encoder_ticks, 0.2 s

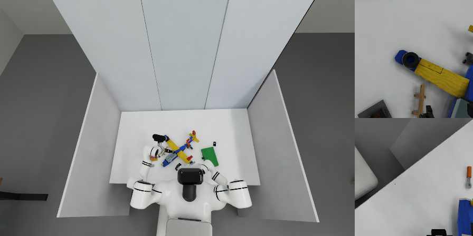R joints 8 123 -132 -88 28 55 -98, 221 62 70, 17 52 -84, 61 62 50, 22. L joints -19 -116 98 94 -25 -81 -7, 354 149 115, 28 -22 -93, -30 -94 13, 62. Camera -90 41 1522, 46 2 -89, 0 -100 -2
2140,3451,552,1042,2370,2669,928,22,1830,723,3160,3122,1763,1125,1974,62

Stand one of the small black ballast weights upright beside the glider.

2139,3454,552,1042,2369,2669,929,0,1830,723,3160,3122,1763,1125,1974,62
